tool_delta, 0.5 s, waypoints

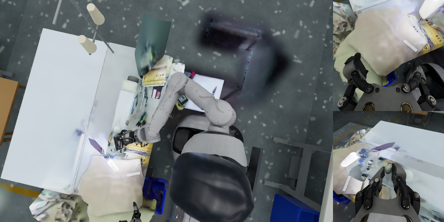R -301 955 -115, -92 35 -18, -20 -1 98, 18. L -245 1025 -570, -65 60 46, 58 -1 82, 121. Camera 1221, 0 100 6, 100 0 0

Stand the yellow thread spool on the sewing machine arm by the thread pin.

R486500504500500500482
